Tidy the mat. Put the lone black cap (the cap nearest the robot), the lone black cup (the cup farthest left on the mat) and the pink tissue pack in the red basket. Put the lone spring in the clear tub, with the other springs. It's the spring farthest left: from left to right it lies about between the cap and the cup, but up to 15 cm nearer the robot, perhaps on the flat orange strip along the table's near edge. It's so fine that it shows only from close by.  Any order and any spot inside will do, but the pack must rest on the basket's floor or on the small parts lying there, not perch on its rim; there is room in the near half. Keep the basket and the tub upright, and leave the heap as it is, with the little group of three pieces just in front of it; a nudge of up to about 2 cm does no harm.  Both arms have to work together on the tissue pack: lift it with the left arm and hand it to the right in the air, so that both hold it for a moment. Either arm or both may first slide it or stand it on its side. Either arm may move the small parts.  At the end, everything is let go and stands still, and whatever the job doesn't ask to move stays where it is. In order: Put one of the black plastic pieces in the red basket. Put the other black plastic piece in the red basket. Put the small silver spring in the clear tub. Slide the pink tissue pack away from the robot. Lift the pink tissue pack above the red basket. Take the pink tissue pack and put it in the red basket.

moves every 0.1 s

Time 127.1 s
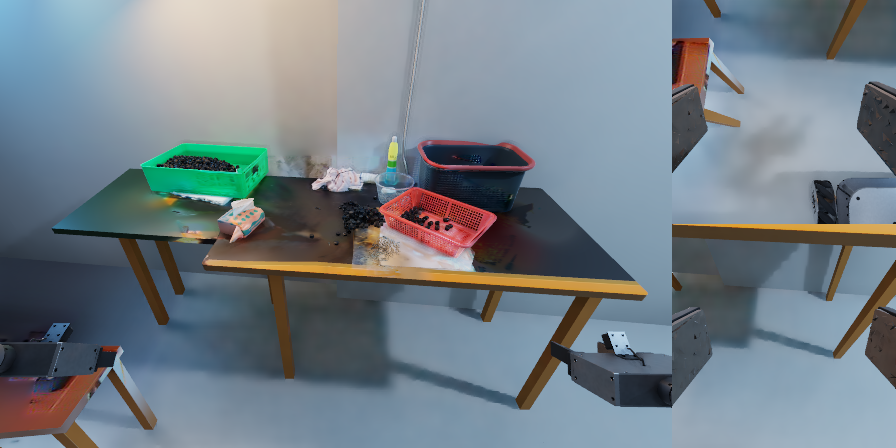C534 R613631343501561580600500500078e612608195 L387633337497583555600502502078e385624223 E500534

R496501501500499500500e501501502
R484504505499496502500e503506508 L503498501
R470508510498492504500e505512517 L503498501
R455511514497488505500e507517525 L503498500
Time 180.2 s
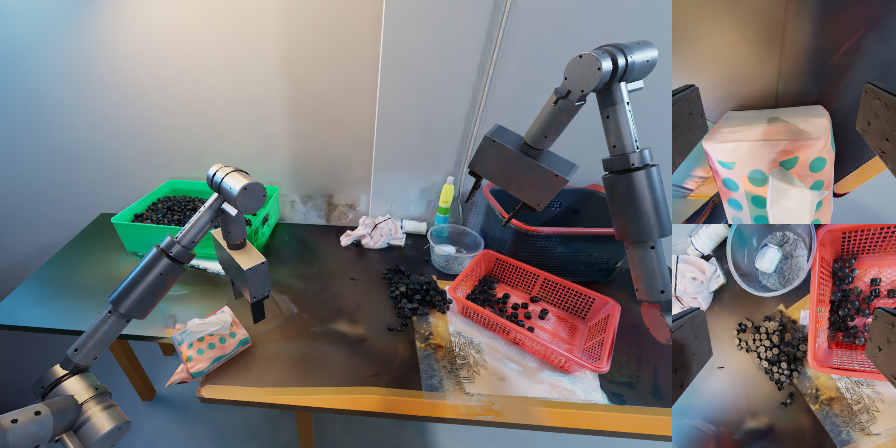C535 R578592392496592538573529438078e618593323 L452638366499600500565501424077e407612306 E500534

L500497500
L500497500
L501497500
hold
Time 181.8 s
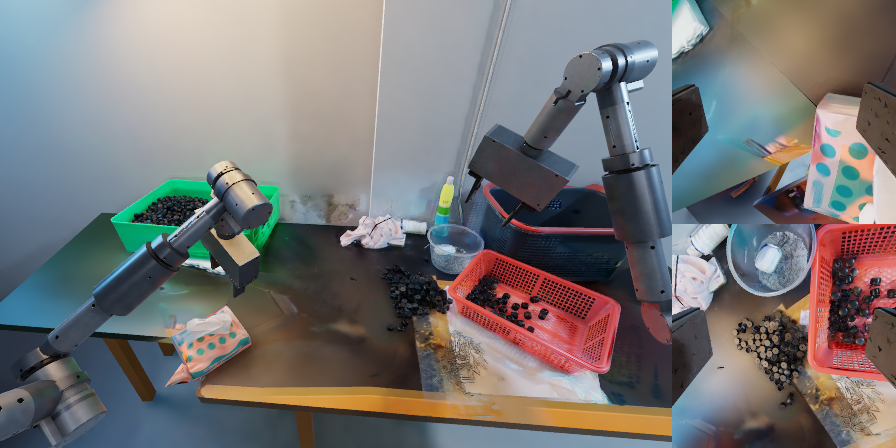C535 R578592392496592538573529438078e618593323 L437626378473591530568540438077e397607311 E500534

L472471522524496516500e475489508
L474468519526497516500e473488507
L476466515526498516500e472487507
L481466511527500515500e471485506
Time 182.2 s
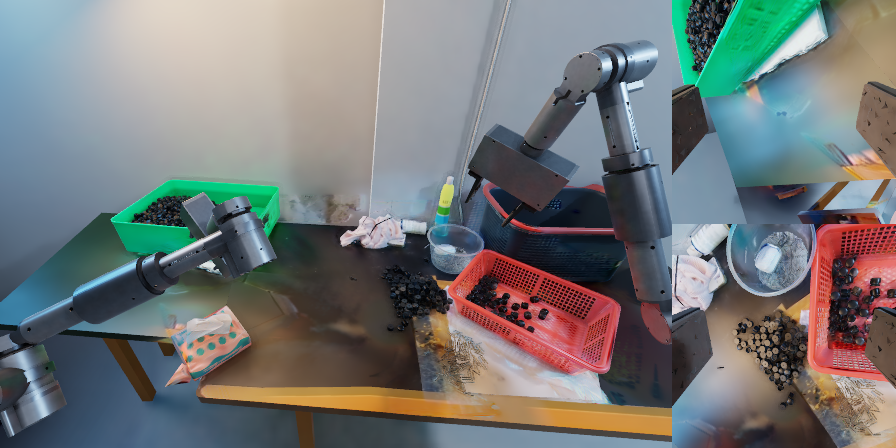C535 R578592392496592538573529438078e618593323 L426612386452564560556575464077e386602313 E500534

L486467506528503515500e469485504
L491471499527506515500e469484503
L496477493525509513500e468483501
L499483488523511512500e468483500
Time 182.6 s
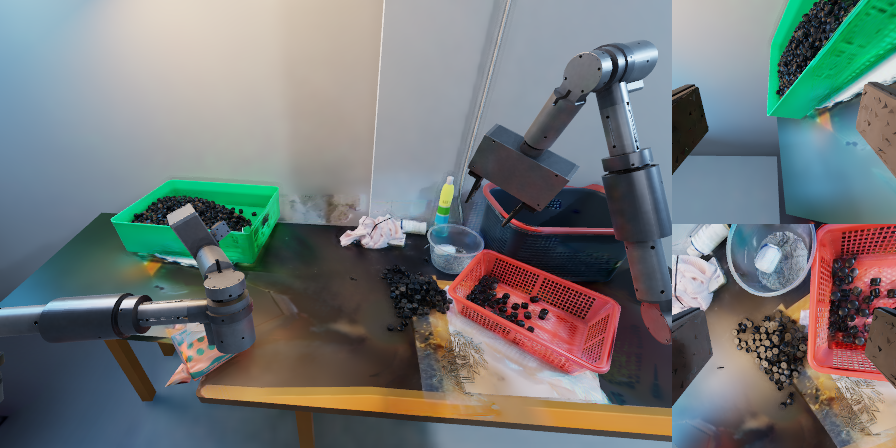C535 R578592392496592538573529438078e618593323 L424600385451524584536593494077e372595314 E500534

L501491482521513512500e469483498
L502499476518515510500e469482497
L501507471514517509500e469482495
L500513467511518508500e469482494
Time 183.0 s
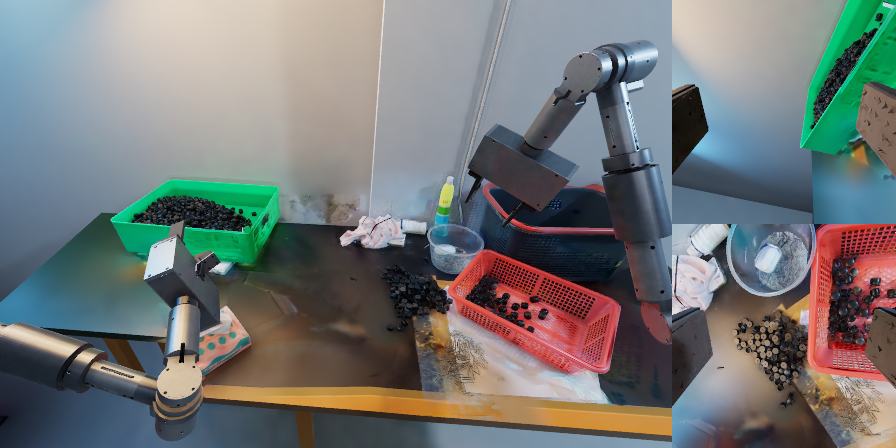C535 R578592392496592538573529438078e618593323 L425600373471495596524596512077e359588313 E500534

L497519463507518506500e471482493
L493522460503517505500e472482491
L490524459500516504500e473483490
L487525458497515503500e474483490
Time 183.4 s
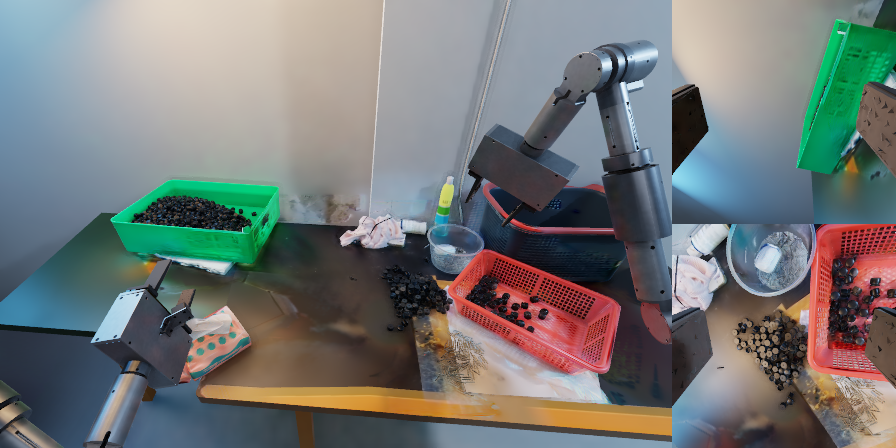C535 R578592392496592538573529438078e618593323 L423610356498490599521597510077e348581309 E500534

L484524458495513502500e476483489
L482521459494512501500e478484489
L481519461493510500500e479484489
L482516464492507499500e482487489
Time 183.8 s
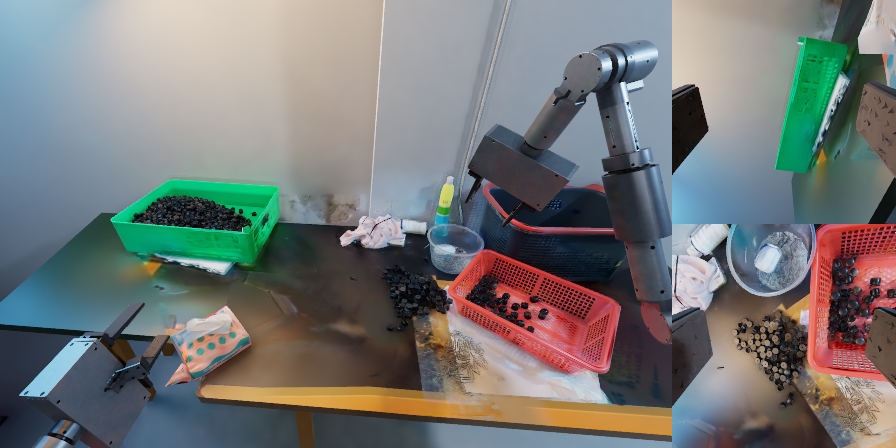C535 R578592392496592538573529438078e618593323 L416619338515499599522598497077e338574304 E500534

L483512467492506499500e484488489
L484509471493505499500e486488490
L486507476494503499500e489491492
L490505481494502499500e492493493
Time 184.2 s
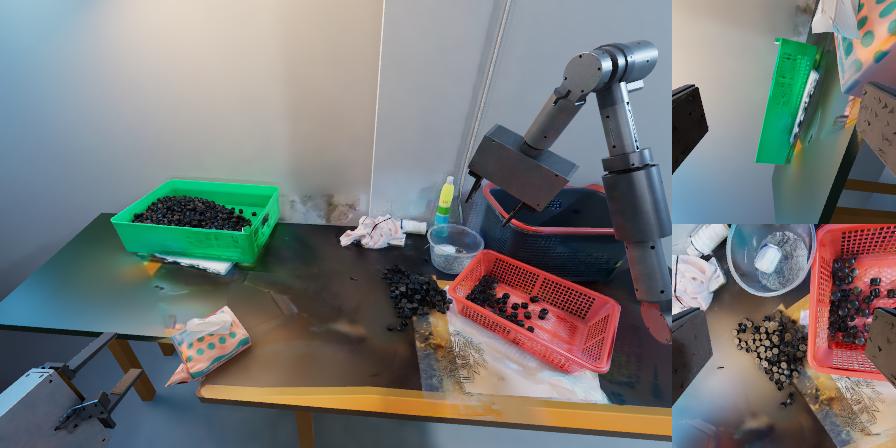C535 R578592392496592538573529438078e618593323 L410623326522509597523596486077e333570301 E500534

L493504487496501499500e494494495
L495502493e497498497
L498500497e499498499
hold
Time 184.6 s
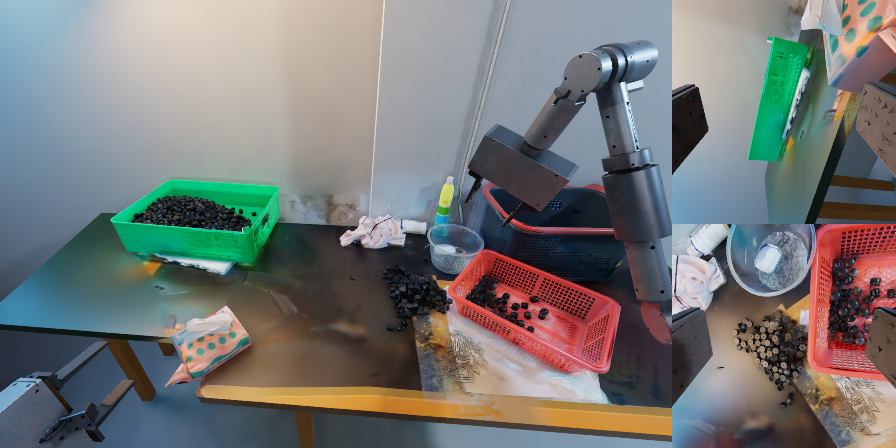C535 R578592392496592538573529438078e618593323 L409624323523512597524596483077e332569300 E500534

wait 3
L503504502501502500500e502498503
L508513505504508501500e507499510
L514524508508516503500e515498518
L518532512511522505500e522498525
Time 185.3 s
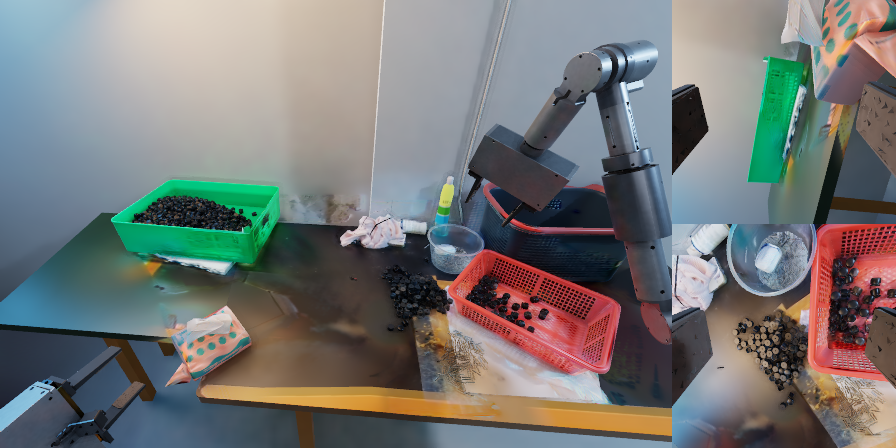C535 R578592392496592538573529438078e618593323 L412631326538505593518598487077e336568304 E500534

L517535516512525507500e526497528
L515535519511526508500e527494528
L511531521509524509500e526493525
L506524519508519508500e522493519
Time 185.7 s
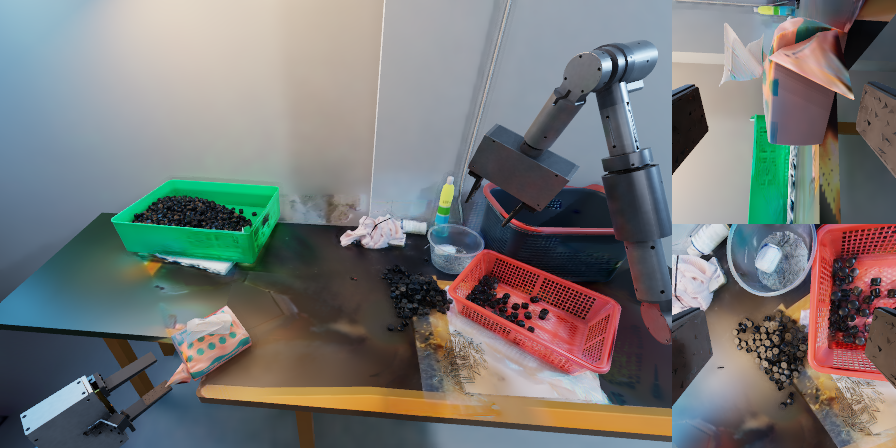C535 R578592392496592538573529438078e618593323 L417646334568499573503600498077e346566315 E500534

L503513512505512505500e514497511
L502504505502505502500e506498505
hold
hold
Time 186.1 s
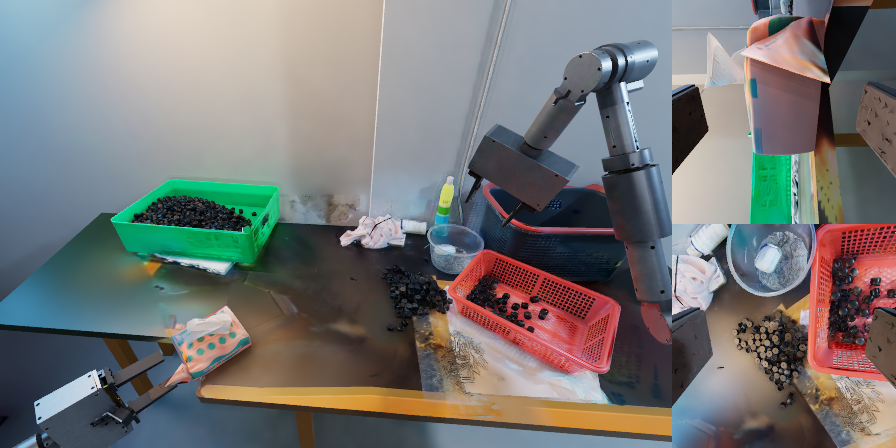C535 R578592392496592538573529438078e618593323 L418648336573499568500600501077e349566318 E500534

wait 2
L505500504
L509500508500499500500
L510500510
L510500510500499500500
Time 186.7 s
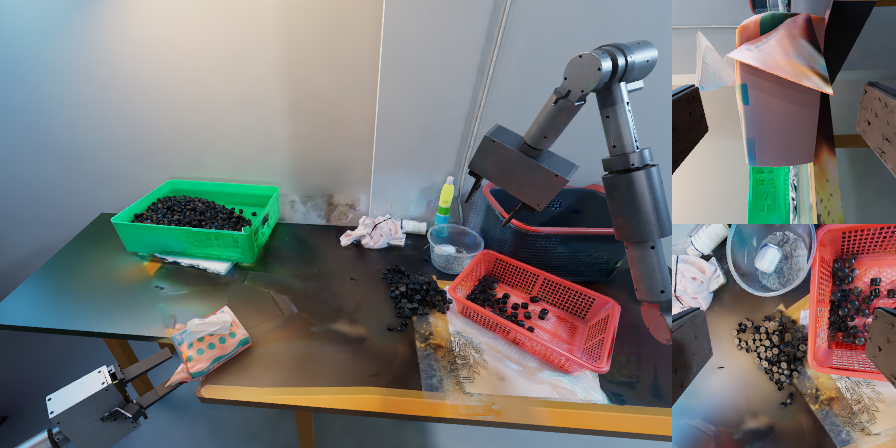C535 R578592392496592538573529438078e618593323 L420649339573500569499600501077e350565319 E500534

L510499510
L506499506
L506500506
L509500509
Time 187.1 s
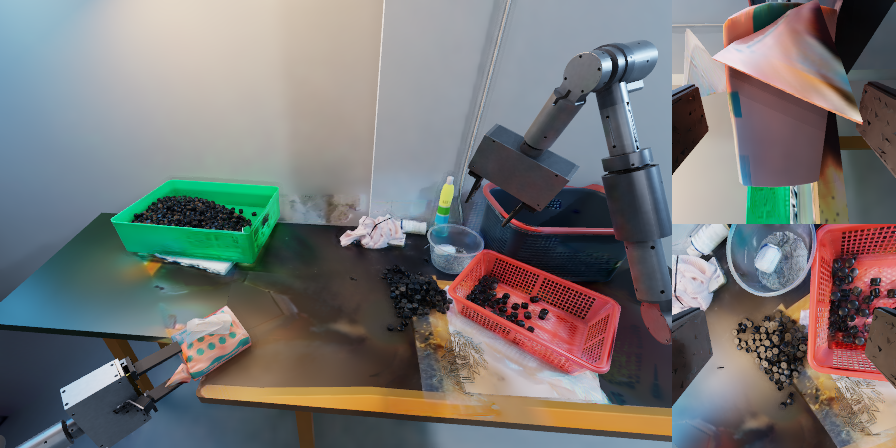C535 R578592392496592538573529438078e618593323 L424649342573500569499600500077e352565320 E500534

L510500509
L510500509
L509500508
L505499504500499500494
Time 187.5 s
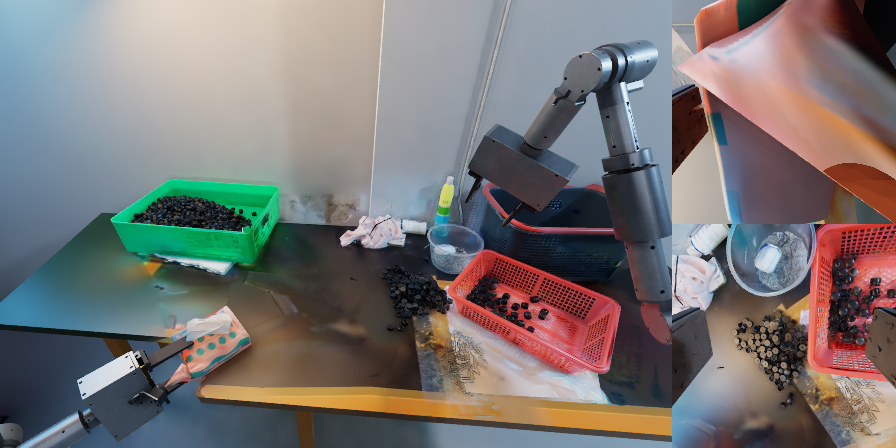C535 R578592392496592538573529438078e618593323 L427649346572500569499600501075e354565321 E500534

L501500501500499500494
L499500501500500500488
L500500500500500500488
L500500500500500500488
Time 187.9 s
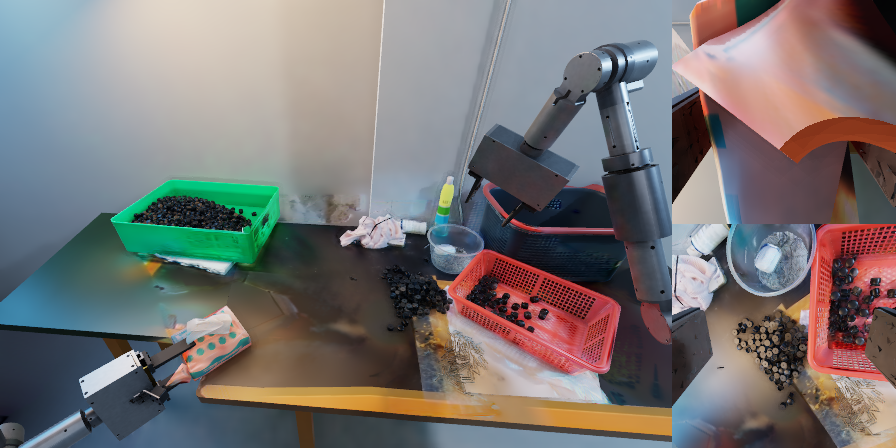C535 R578592392496592538573529438078e618593323 L428649346572500569500600501060e354565321 E500534

L500500500500500500488
L500500500500500500488
L500500500500500500488
L500500500500500500488
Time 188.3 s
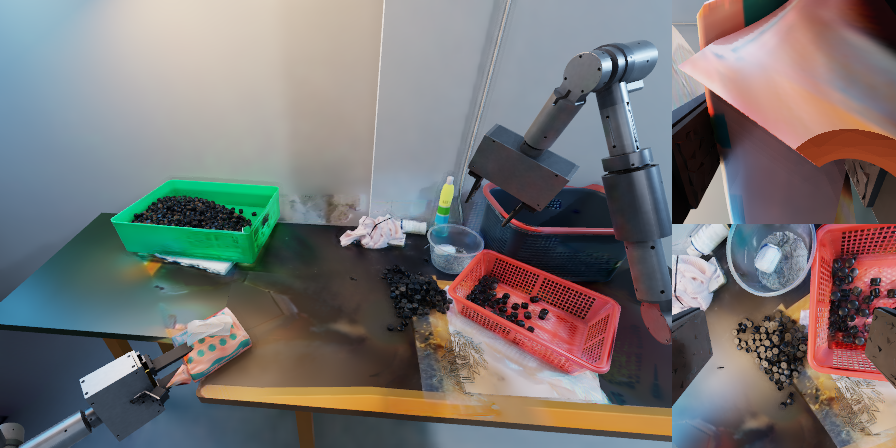C535 R578592392496592538573529438078e618593323 L428649346572501569499600500046e354565321 E500534

L500500500500500500488
L500500500500500500488
L500499500500500500494
L500499500500500500494
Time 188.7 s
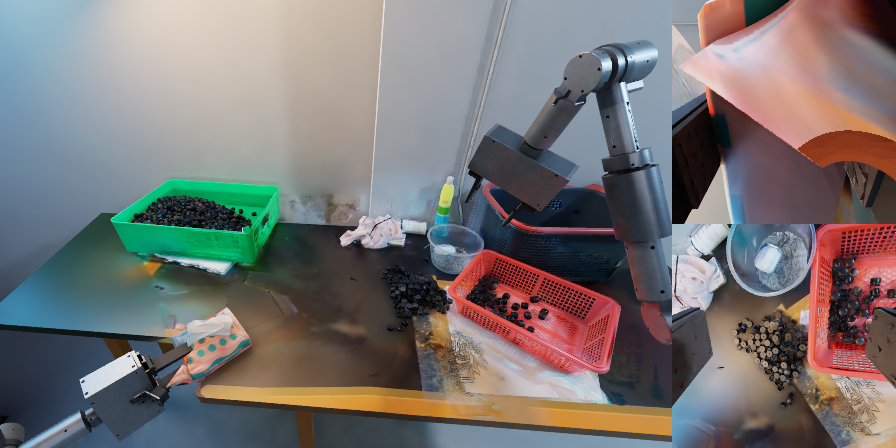C535 R578592392496592538573529438078e618593323 L428649346572501569499600500046e354564321 E500534

L500494500500500500494
L500488500500500500504
L500489500
L501489503
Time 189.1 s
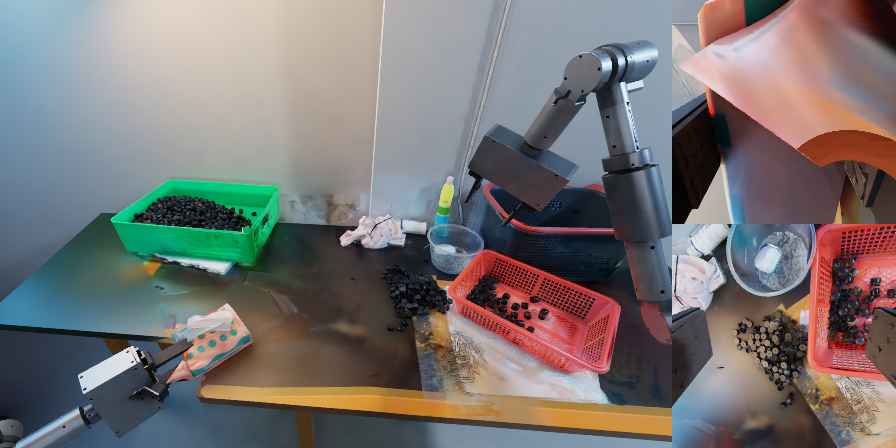C535 R578592392496592538573529438078e618593323 L429645346572500569500600500045e354561322 E500534

L504487504
L504486504
L504486504
L504487504
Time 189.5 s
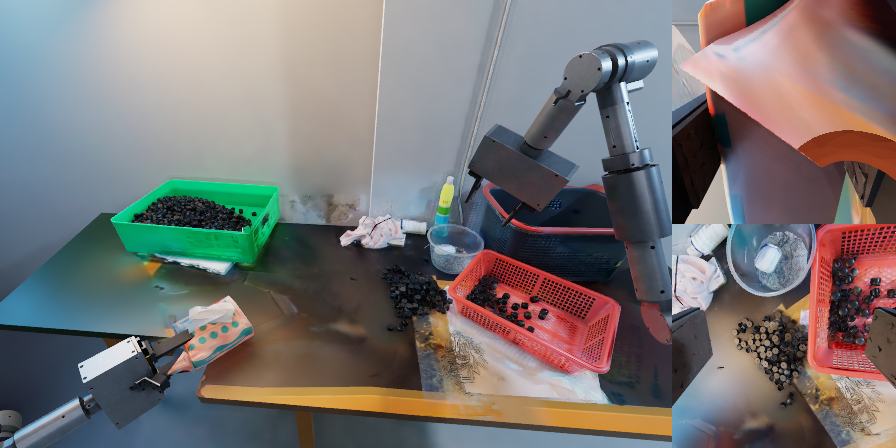C535 R578592392496592538573529438078e618593323 L430640348572501569499600499045e353556322 E500534

L504487504
L504487505
L504487505
L504487504
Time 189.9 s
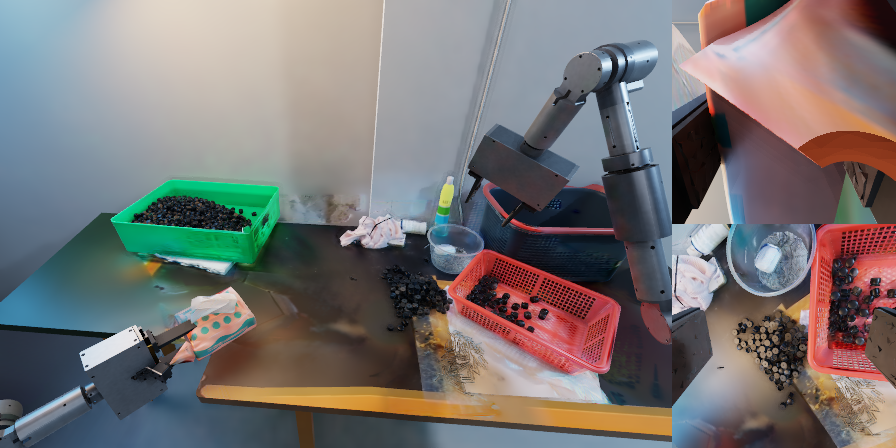C535 R578592392496592538573529438078e618593323 L432635349572501569499600499045e352551322 E500534

L505486504
L503490504
L503490504
L504488504
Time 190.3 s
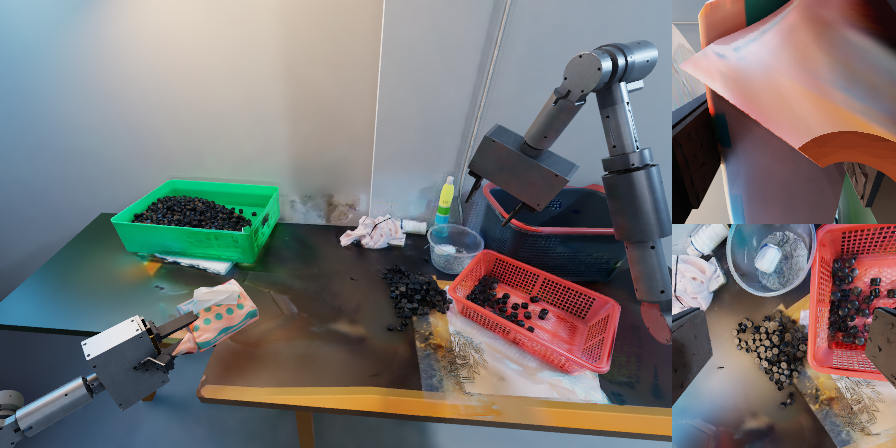C535 R578592392496592538573529438078e618593323 L434631351572501569499600499045e351547322 E500534

L504486504
L504486504
L505487505
L503490504
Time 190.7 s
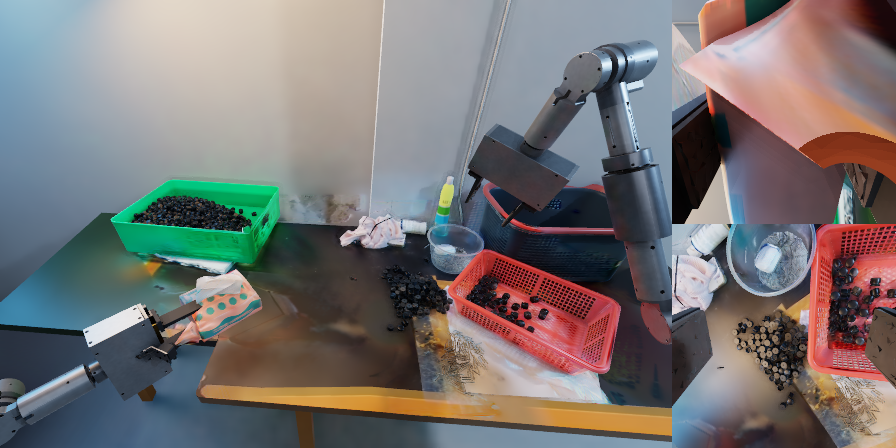C535 R578592392496592538573529438078e618593323 L435626353572501569499600499045e350542321 E500534

L501495501
hold
hold
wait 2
L520497510498502497500e511500507
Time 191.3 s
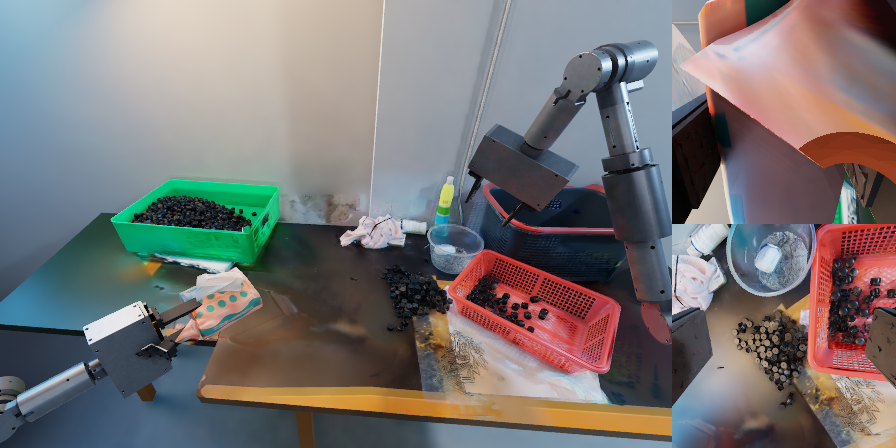C535 R578592392496592538573529438078e618593323 L436625354572501569500600499045e351541322 E500534

L557491527495506492500e531499518
L565487527495507491500e535498519
L534492511498504496500e518499509
L508498501
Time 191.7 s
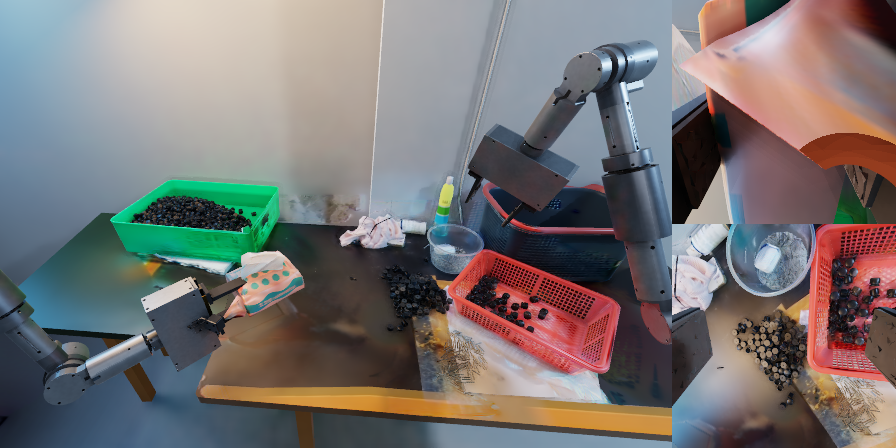C535 R578592392496592538573529438078e618593323 L456620362577497563509599494045e360541327 E500534

hold
hold
hold
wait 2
L504501502499500499500e503501501
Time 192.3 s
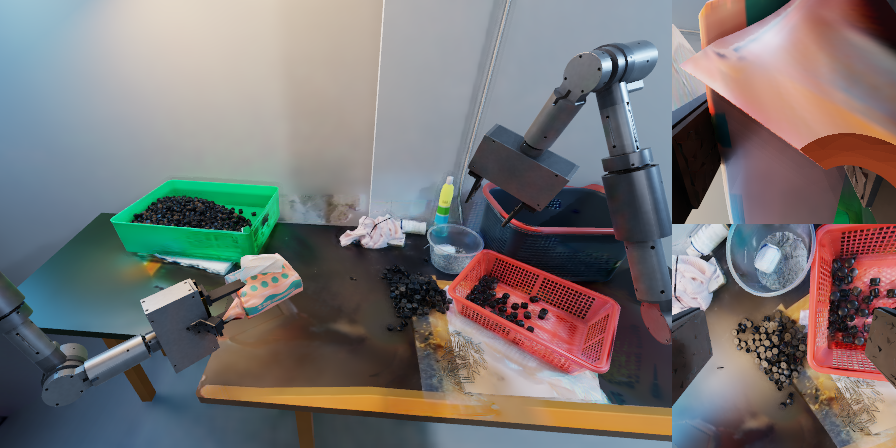C535 R578592392496592538573529438078e618593323 L455621362577497564509599494045e361541327 E500534

L516504506497501498500e511504505
L532508511495503496500e522508509
L549509515493504494500e533513513
L565509516490504492500e543516514
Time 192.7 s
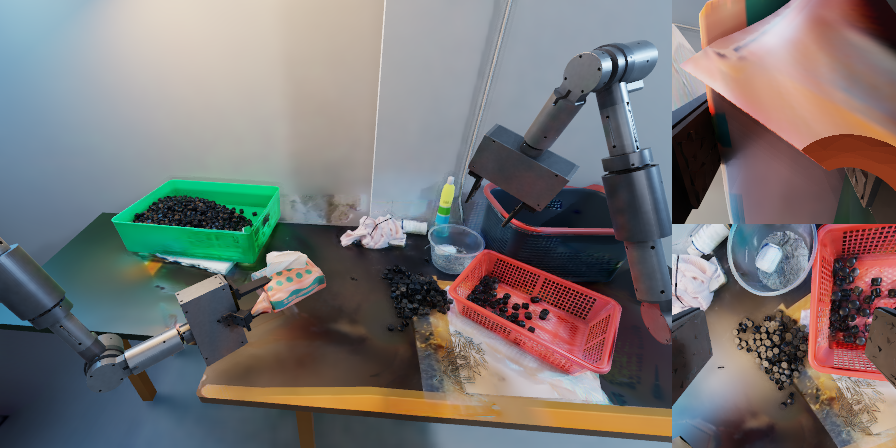C535 R578592392496592538573529438078e618593323 L471625368579498562516597484045e372546331 E500534

L581506515487504489500e552519513
L593502511484504486500e559522510
L602497505481504484500e563523505
L607493497479504483500e566524500
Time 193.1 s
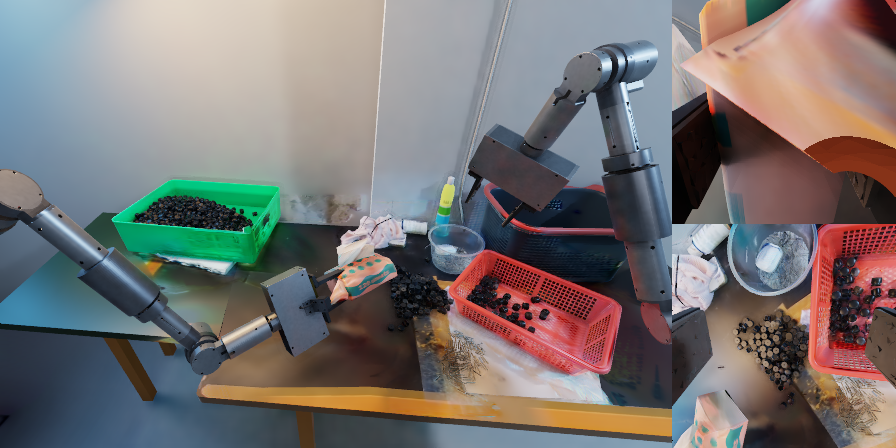C535 R578592392496592538573529438078e618593323 L511625374581495558535584459045e396555335 E500534

L608489488476503481500e567525494
L605487480473502480500e566525488
L599486473472502481500e562523483
L589487469471502482500e557520479
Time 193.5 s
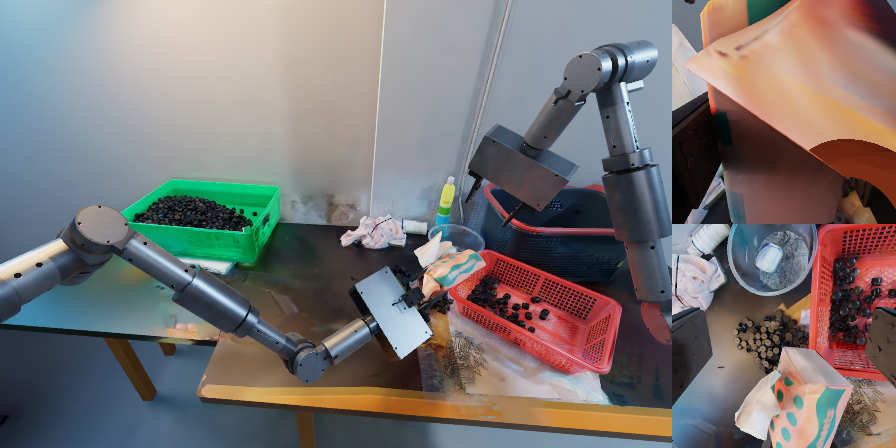C535 R578592392496592538573529438078e618593323 L555619367581494559554547430045e423565330 E500534

L578489466471501483500e550518477
L564491466474501486500e542516477
L550494469479501489500e533512479
L536497477484501492500e525509483
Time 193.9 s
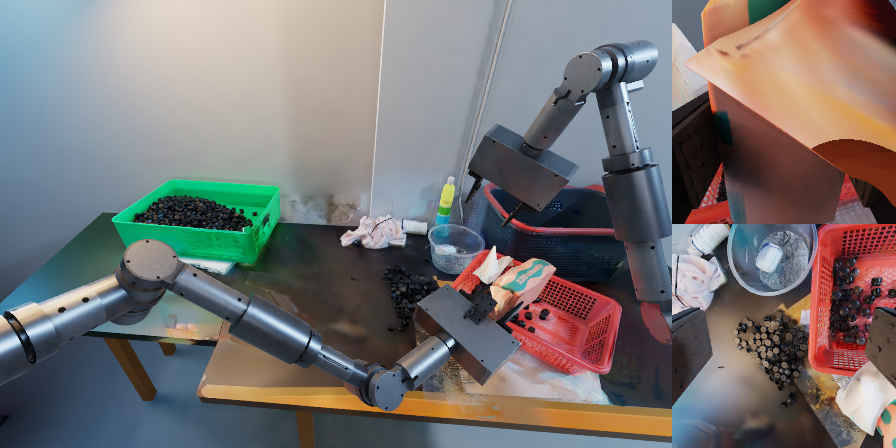C535 R578592392496592538573529438078e618593323 L581616354581499559559507419045e440571321 E500534

L521499485490501495500e514505490
L507499494497500498500e505502496
hold
hold
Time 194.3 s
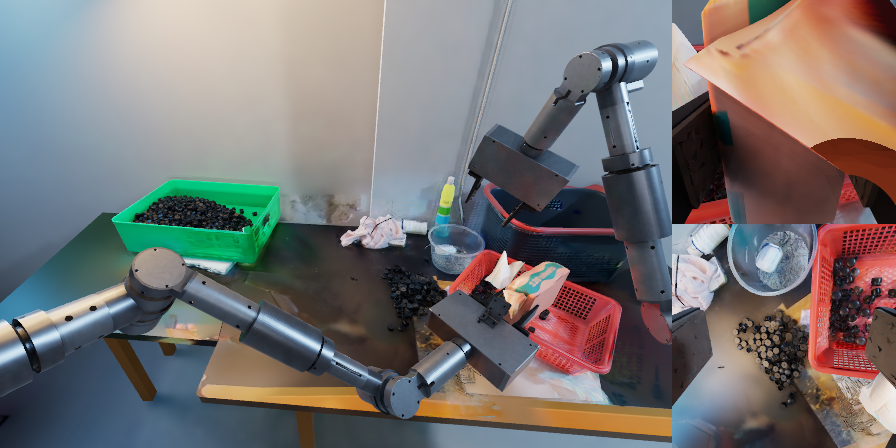C535 R578592392496592538573529438078e618593323 L584616352581500559559501419045e443572319 E500534

hold
hold
R500500498e503499500
R502501493498500501500e510496500
R504502486495502502500e518492500
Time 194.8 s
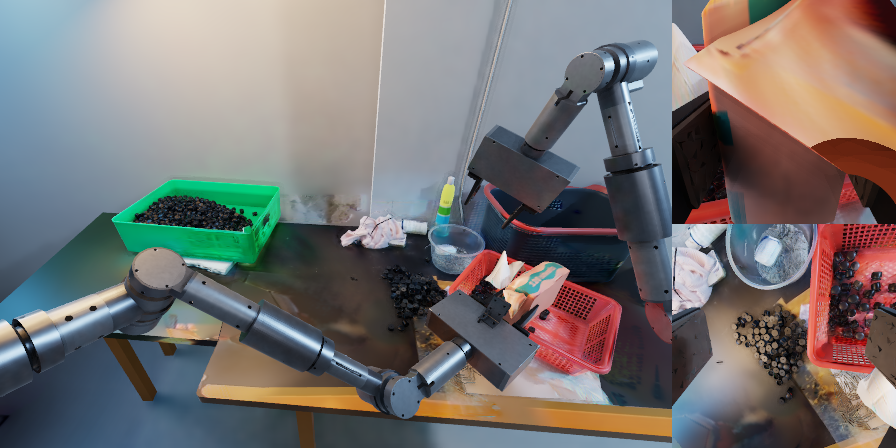C535 R577592390495593536573528437078e621592322 L584616352581500559559501419045e443572319 E500534

R508503478492503502500e526488500
R512503472490504501500e531484499
R516503468489505500500e534482497
R520503464487506499500e535481495
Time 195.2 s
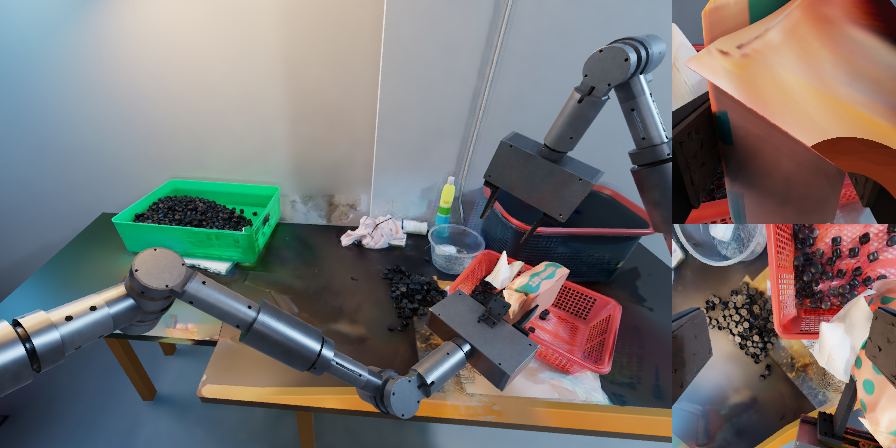C535 R583593377495598521567519429078e633586322 L584616352581500559559501419045e443572319 E500534

R523503463486507499500e534480493
R523501464487506498500e532482492
R522500468489506498500e526484492
R518499476492505498500e520488493
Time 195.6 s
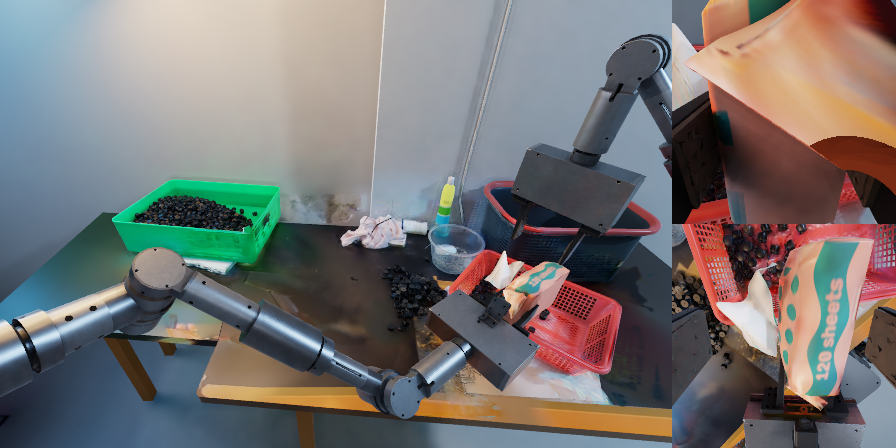C535 R592594362499600503560503420078e645579319 L584616352581500559559501419045e443572319 E500534

R511499486495503499500e512492496
R504499495e505496498
hold
hold
